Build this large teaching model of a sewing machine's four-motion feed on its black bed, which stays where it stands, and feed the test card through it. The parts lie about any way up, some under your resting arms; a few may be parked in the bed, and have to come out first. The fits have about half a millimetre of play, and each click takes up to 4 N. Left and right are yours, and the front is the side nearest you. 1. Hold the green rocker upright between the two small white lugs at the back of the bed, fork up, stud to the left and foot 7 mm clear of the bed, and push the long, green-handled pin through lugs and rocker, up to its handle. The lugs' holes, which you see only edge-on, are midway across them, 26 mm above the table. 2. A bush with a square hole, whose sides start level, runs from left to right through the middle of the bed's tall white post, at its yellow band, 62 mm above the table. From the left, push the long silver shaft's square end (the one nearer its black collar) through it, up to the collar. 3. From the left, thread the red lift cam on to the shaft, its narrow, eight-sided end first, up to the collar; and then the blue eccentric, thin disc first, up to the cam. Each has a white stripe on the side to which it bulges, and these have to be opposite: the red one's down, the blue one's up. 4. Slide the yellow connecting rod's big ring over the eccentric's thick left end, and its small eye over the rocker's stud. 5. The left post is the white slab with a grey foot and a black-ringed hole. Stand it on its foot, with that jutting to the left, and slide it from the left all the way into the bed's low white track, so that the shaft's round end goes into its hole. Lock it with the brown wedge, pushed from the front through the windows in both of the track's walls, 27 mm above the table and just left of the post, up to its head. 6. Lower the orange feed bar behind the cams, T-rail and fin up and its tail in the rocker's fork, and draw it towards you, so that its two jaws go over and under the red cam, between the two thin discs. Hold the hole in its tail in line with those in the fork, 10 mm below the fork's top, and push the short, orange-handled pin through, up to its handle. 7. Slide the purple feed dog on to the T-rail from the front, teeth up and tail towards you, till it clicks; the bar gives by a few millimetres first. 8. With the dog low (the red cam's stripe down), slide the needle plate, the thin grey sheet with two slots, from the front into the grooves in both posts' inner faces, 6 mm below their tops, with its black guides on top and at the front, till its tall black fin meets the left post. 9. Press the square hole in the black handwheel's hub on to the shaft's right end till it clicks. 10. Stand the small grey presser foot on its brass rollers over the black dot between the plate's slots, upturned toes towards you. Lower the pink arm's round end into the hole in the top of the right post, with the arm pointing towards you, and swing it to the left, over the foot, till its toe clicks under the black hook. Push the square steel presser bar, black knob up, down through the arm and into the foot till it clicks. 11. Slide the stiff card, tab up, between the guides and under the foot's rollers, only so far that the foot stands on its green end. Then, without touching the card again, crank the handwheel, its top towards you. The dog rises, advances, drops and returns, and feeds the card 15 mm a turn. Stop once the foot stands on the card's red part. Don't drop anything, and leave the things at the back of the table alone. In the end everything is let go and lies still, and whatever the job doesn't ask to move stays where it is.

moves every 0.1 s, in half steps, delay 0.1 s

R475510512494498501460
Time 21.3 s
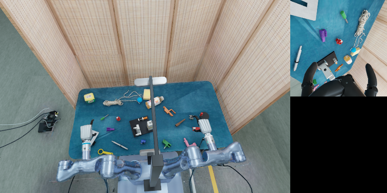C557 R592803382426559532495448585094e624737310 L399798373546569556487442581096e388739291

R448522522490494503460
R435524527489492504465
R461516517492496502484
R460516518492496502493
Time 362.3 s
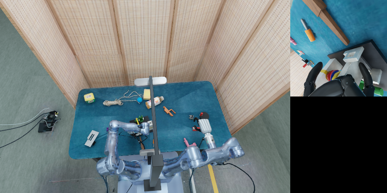C557 R592802382426560532495448586028e623736315 L485837378568571520430554546074e447748354

hold
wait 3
L504500503
L505500504
L505500504
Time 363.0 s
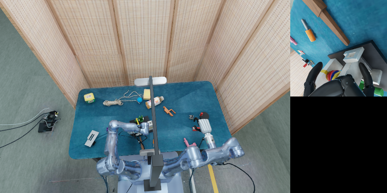C557 R592802382426560532495448586028e623736315 L485837378568571520430554546074e446748354

L505500502
L505500502
L505500502
L505498502
L505498502
L505498502
L505500502
L505500502
L505500502
L505498502
L505498502
L505498502
L505498502
L505498502
L505498502
L505498502
L505498502
L505498502
L505498502
L505498502
L505498502
R473510492503488494508 L486492499504502503500
R446518482506478485508 L466488496507504505500
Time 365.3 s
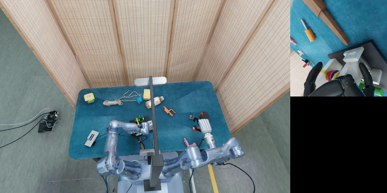C557 R591803382427560531493448585029e623737315 L485837378568571520430554547075e446748354

R445518480505478488505 L458490498508504507500
R448516481506478490500 L446484505513508511500
R440520478506476485500 L439474509519514514500
R444516481503480489500 L443476509518510515500
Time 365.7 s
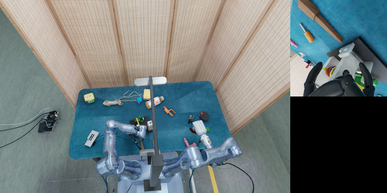C557 R581806378429567523475446581032e622740317 L478833378567571522431548555075e441746354

R446516482503480489500 L445476508518510515500
R440520478506476485500 L440472511520514516500
R445518480503478489500 L441476510518512515500
R447518479503478489500 L442476511518512515500
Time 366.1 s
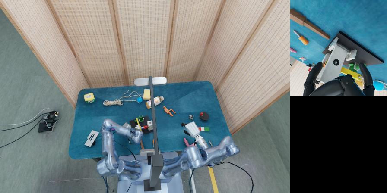C557 R569810374433573514457447573032e620743321 L467828380562574526433532568075e436743354

R440520478506474485500 L435472515520514516500
R445518480505478488500 L440474515519510514500
R451516482503480489500 L441476517518508513500
R447518479502480487500 L434474521518512513500
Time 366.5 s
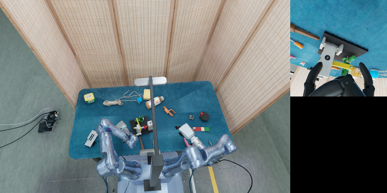C557 R559813370439579507441449563032e618745324 L458823382558575530438517577075e431741353

R444516478505478488500 L429474524518512515500
R445516480503478489500 L432474526518510515500
R445518480504478486500 L431474529518510513500
R444518478504478486500 L427474529518510513500
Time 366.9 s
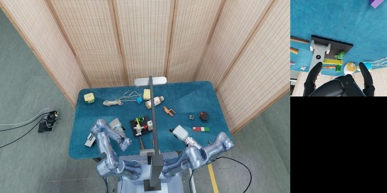C557 R549816367446584502429453553032e616745328 L447819387555576534444504582075e426738352

R466512484501486493500 L452484517512506509500
R464512485501486493500 L454484516512508509500
R454516482503482489500 L442476523517510511500
R444516478505478488500 L423472527519510514500
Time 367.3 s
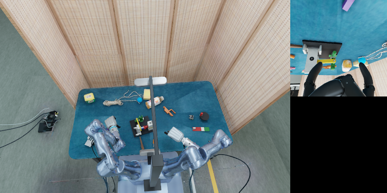C557 R540819364453588498419458541032e614746333 L435815391552576539450490586075e419735349

R467510486503486494500 L454484516512506509500
R462512485502486492500 L453482501513508511500
R447518479504480486500 L441472496518512513500
R444516478502478487500 L433472494518510515500
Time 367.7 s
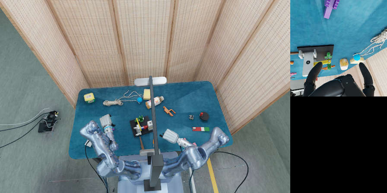C557 R533822361460591496413463532032e611746337 L427812393551575542457480588075e415734346

R449516482502480487500 L442472482519512514500e460514465
R444518481504478486500 L444472465521514513500e452524455
R445516480505478488500 L444474460518510513500
R448516481505480488500 L448472460518510513500
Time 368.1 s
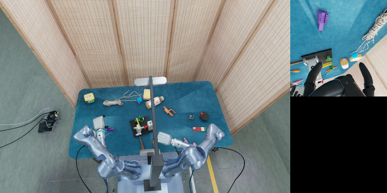C557 R522825357470595493406471517032e605746343 L416807388548574547467466588075e407737339

R445518480504478486500 L447470458521512513500
R444516478502478487500 L448474456519512514500e451518433
R445516480504478486500 L452474455519512514500e450512422
R443518479504478486500 L447468454521512513500
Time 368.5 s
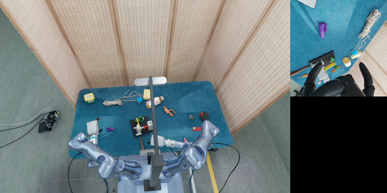C557 R512829354480598493402480501032e599747349 L406802379547572552479452585075e399740329

R445516480503480489500 L449470457520512512500
R442516477504478486500 L470482475511506508500
R443516476504478486500 L491492491505502504500e482494464
R449514478503480489500 L499496498e482490464
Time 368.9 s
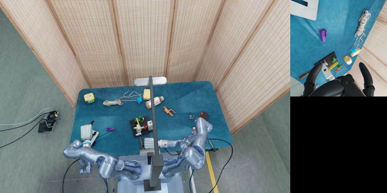C557 R501832350491599495402490485032e590747355 L399799373546569556487443581075e394742319

R471510489502488492500 L495496498
R480514493502492495500 L496496500
R482520492500494496500 L497496499
R483520491500494496500 L497496499e488490470
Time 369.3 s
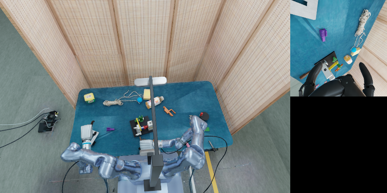C557 R495835348496600496403495477032e583747358 L399799373546569556487442581075e392741315

R485516494501494497500 L497496499e486488462
R488514495 L495494498
R488512495501496497500 L496496500
R490510494501496497500 L497496499
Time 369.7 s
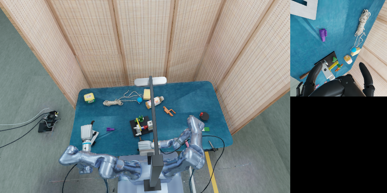C557 R492838347499600496404498474032e579749358 L399798373546569556487442581075e390740310

R489510497501496497500 L497496499e493494479
R491512496501496497500 L497496499e493494474
R494506497 L495496498
R496502497 L496496497
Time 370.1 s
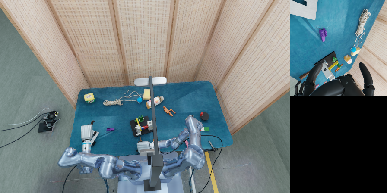C557 R490840346501600497404500471032e577750359 L399798373546569556487442581075e390739308

L496496497
L497496499
L496496500
L496496500
L497496499
L497496499
L497496499
L496496500
L496496500
L497496499
L497498499
L497498499
L497498499
L497498499
L497498499
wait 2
R500506500
R500512500
R501514497
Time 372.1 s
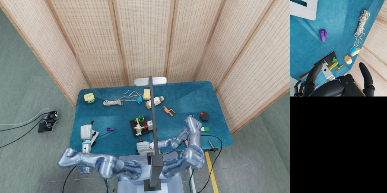C557 R490841346501600497404500471032e576751359 L399798373546569557488442580075e390739308

R503514496
R503512498
R502512499
R501514497
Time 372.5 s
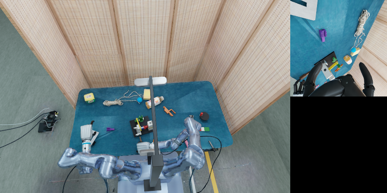C557 R490844346501600497404500471032e575753358 L399798373546569557488442580075e390739308

R503516496
R503516496
R502510499
R501508497
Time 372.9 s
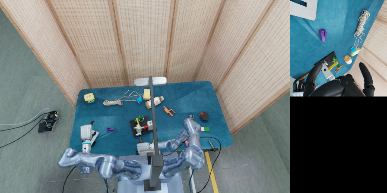C557 R490847346501600497404500471032e574755357 L399798373546569557488442580075e390739308

R502512499
R503510496
R501504497
hold
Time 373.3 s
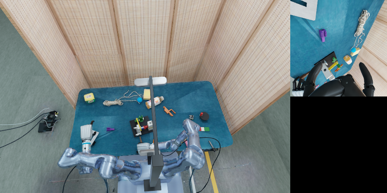C557 R490848346501600496404500471032e574756357 L399798373546569557488442580075e390739308

hold
hold
R502502499500500500464
R502502499500500500464
R502500499500500500486
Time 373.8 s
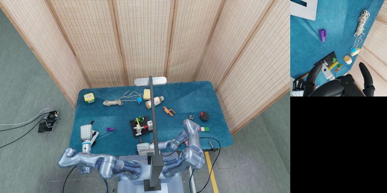C557 R490848346501600497404500471019e574756357 L399798373546569557488442580075e390739308

R502500499500500500486
R502500499500500500486
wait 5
R500478500
R500456500
R497450499501500502490
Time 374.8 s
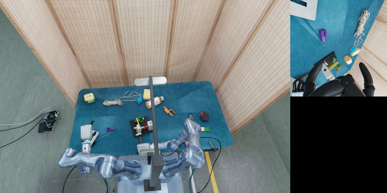C557 R490845345501600497404500471019e575755357 L399798373546569557488442580075e390739308

R500458496
R499486498503500501490
R497508506
R497516506
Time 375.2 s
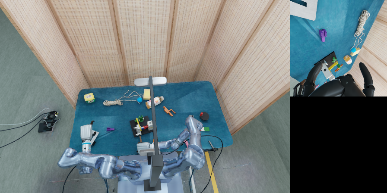C557 R490840345500600498404499471019e577751358 L399798373546569557488442580075e390739308

R497514502
R497514502503498501490
R497514502
R496514505
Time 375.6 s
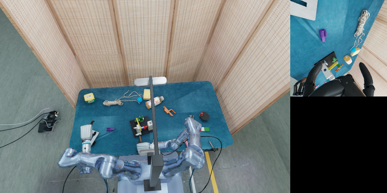C557 R490842346500600500405500470019e576753358 L399798373546569557488442580075e390739308

R497508502
hold
hold
hold
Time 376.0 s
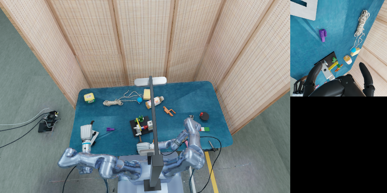C557 R490844346500600500405500470019e576754357 L399798373546569557488442580075e390739308

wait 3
Re524512486
Re547526474
Re556532464
R503502505e553532459
Re547536453
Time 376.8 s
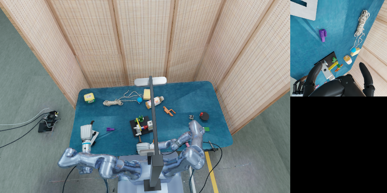C557 R489844346499600499405499470019e584760351 L399798373546569557488442580075e390739308

Re541536450
Re535536448
R503500505
R502500508509498500490
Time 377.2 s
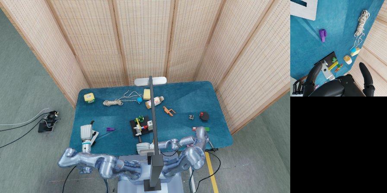C557 R489844346499600498405499470019e591765343 L399798373546569557487442580075e390739308

hold
hold
hold
hold
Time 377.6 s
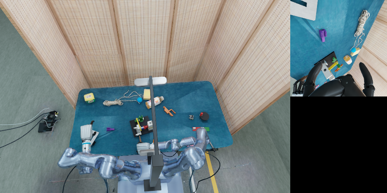C557 R489844346499600500405499470019e591766342 L399798373546569557487442580075e390739308

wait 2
R496502505502496499490
R493502508504492500490
R497502506503494501490
R502502503
R504502503
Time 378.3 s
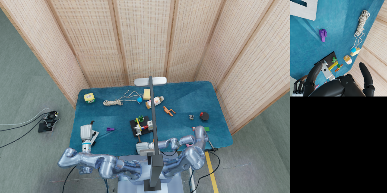C557 R488844347499600502406499466019e589764345 L399798373546569557487442580076e390739308

R504502503
R504502503
R504502503
R503502501
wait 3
R501502502
R498502505
R499500507
R498500505
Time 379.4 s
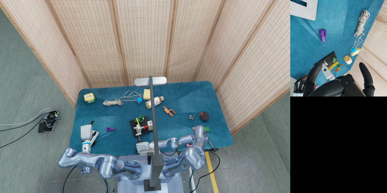C557 R488844348499600502406500467019e589764346 L399798373546569557487442580076e390739308

R499500507
R499502507
R498500508
R498500508
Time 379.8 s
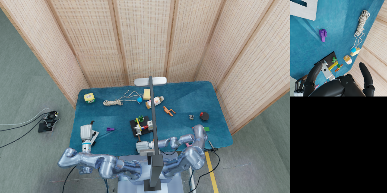C557 R488844349499600502406500466019e588763347 L399798373546569557487442580076e390739308

R498500508
R500500509
R499500507
R498500508
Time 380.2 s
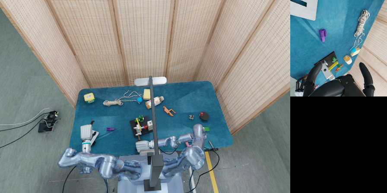C557 R487844350499600502406499466019e587763348 L399798373546569557487442580076e390739308

R498500508
R499500507
R500500504
hold
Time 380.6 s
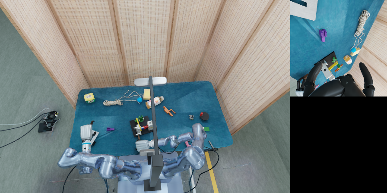C557 R487844351499600502406499466019e586762349 L399798373546569557487442580076e390739308

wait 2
R500500504
R498500508
R498500508
R498500508
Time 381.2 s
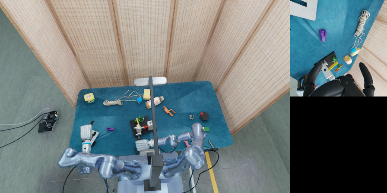C557 R487844353499600502406500467019e585762349 L399798373546569557487442580076e390739308

R498500508
R498500508
R498502508
R498502508
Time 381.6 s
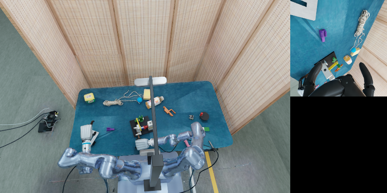C557 R486844354499600502406499466019e584761351 L399798373546569557487442580076e390739308

R498500508
R498500505
R499500507
R498502508
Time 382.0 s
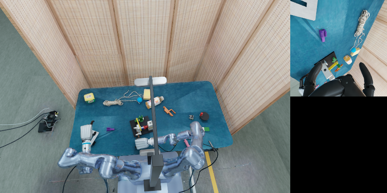C557 R486844356499600502406499466019e583760352 L399798373546569557487442580076e390739308

R498502508
R498502508
R497500506
R497500506
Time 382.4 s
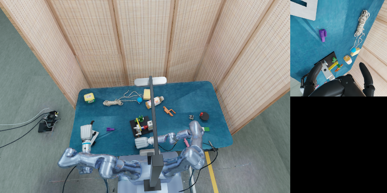C557 R485844357499600502406499466019e582759353 L399798373546569557487442580076e390739308

R498500508
R498502508
R500502504
R500500500
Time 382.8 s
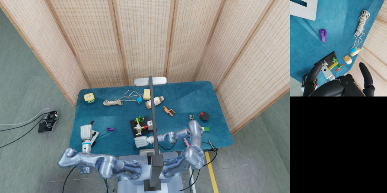C557 R485844359499600502406499466019e580759353 L399798373546569557487442580076e390739308

hold
hold
R499502503
R498502505
R498502508
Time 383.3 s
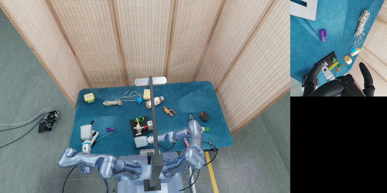C557 R485844360499600502406499466019e580758354 L399798373546569557487442580076e390739308

R498500508
R497502506
R498502508
R497502506
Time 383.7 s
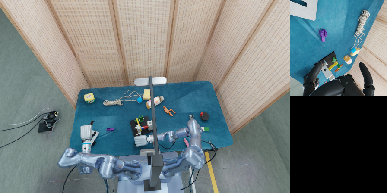C557 R484844361499600502406499467019e579758355 L399798373546569557487442580076e390739308

R497502506
R497502506
R497502506
R498502505
